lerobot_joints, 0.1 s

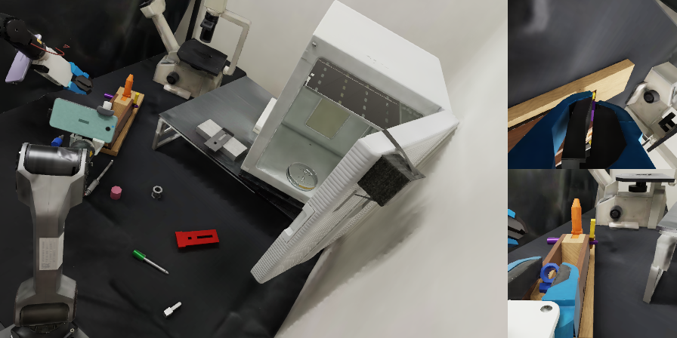R joints 47 109 -47 22 -49 125, 460 76 114, 88 43 -19, 44 -90 1, 23. L joints 6 104 -83 -14 38 35, 541 236 92, 67 -13 -73, 69 46 55, 0. Camera -174 -509 867, 74 13 -66, 47 -80 37
{"right_j1.pos": 47.3, "right_j2.pos": 109.0, "right_j3.pos": -47.1, "right_j4.pos": 22.3, "right_j5.pos": -48.9, "right_j6.pos": 124.5, "right_grip.pos": 16, "left_j1.pos": 5.8, "left_j2.pos": 104.1, "left_j3.pos": -82.6, "left_j4.pos": -13.7, "left_j5.pos": 38.4, "left_j6.pos": 34.8, "left_grip.pos": 0}

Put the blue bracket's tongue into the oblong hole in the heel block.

{"right_j1.pos": 47.3, "right_j2.pos": 108.3, "right_j3.pos": -47.5, "right_j4.pos": 22.7, "right_j5.pos": -47.3, "right_j6.pos": 124.3, "right_grip.pos": 24, "left_j1.pos": 5.8, "left_j2.pos": 104.1, "left_j3.pos": -82.6, "left_j4.pos": -13.7, "left_j5.pos": 38.4, "left_j6.pos": 34.8, "left_grip.pos": 0}
